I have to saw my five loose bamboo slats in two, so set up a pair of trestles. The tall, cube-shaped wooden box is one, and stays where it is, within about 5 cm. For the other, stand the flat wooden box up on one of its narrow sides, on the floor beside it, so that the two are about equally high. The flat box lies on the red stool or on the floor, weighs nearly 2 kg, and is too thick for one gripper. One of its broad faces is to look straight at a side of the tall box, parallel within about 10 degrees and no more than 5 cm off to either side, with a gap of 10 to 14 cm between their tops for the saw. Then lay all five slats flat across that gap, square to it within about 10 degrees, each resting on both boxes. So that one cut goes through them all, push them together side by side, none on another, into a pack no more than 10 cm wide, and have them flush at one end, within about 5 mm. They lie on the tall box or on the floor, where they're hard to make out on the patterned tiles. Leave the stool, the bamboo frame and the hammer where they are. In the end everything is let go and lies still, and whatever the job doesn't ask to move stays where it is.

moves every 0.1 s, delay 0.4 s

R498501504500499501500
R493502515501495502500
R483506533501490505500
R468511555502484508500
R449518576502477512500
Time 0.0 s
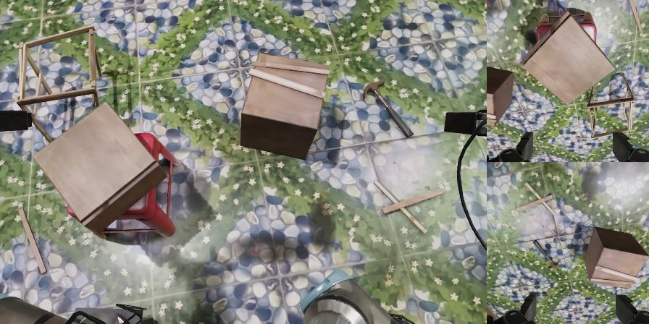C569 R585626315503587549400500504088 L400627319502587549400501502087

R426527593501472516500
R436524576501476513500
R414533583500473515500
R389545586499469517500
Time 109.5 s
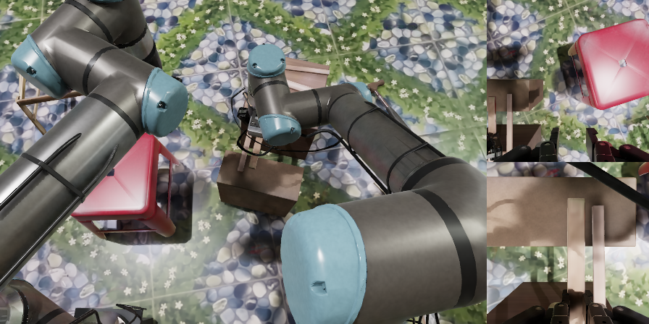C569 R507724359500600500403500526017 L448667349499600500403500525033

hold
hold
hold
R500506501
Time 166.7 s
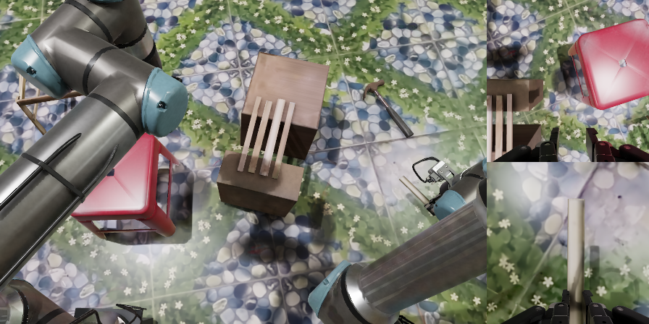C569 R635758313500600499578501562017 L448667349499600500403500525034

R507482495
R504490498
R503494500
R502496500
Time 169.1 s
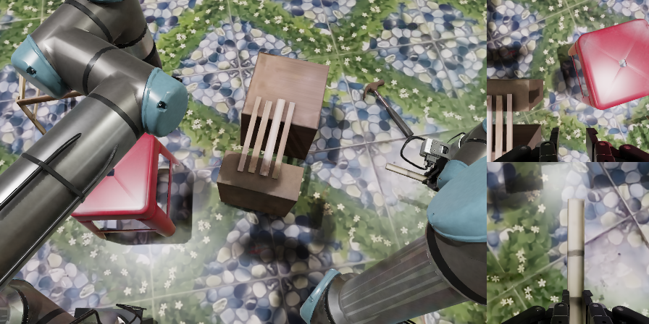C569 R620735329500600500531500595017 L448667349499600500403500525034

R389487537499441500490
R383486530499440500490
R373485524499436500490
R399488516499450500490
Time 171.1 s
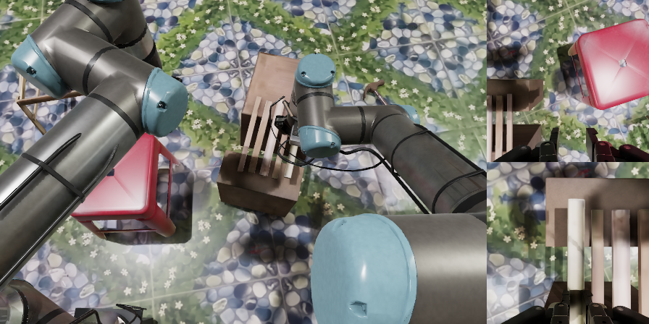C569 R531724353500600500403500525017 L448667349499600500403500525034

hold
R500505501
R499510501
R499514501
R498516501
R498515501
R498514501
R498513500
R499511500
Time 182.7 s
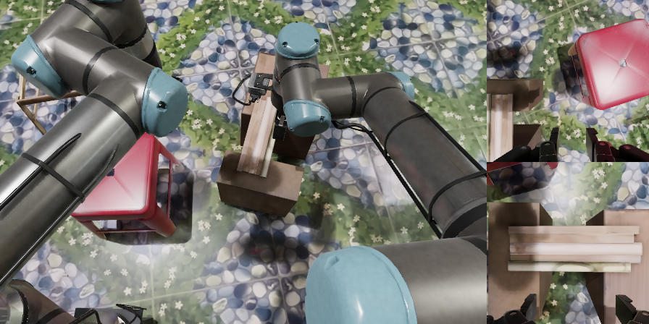C569 R520707357500600500526500597087 L448667349499600500403500525034

hold
hold
hold
hold
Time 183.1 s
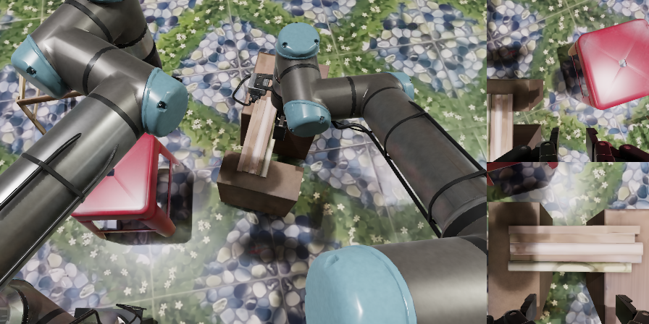C569 R520707357500600500526500597087 L448667349499600500403500525034

hold
hold
hold
hold
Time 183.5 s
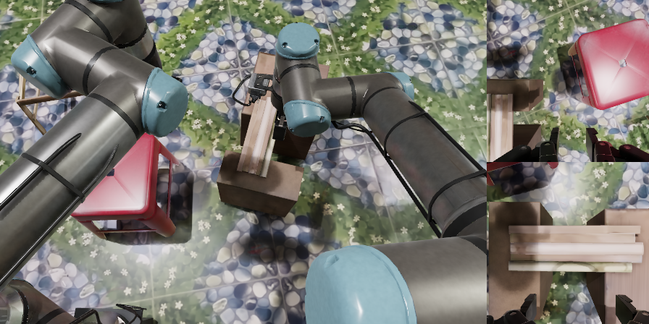C569 R520707356500600500525500597087 L448667349499600500403500525034

hold
hold
hold
hold
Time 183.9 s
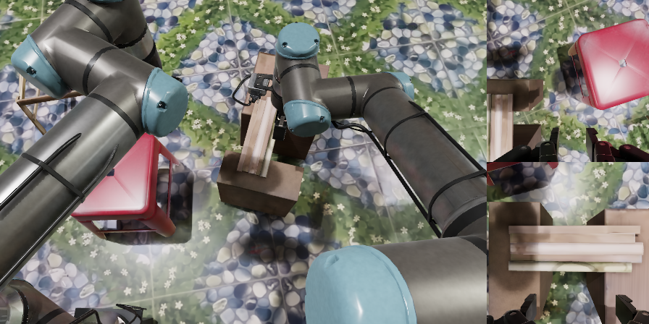C569 R520707356500600500525500597087 L448667349499600500403500525034

done
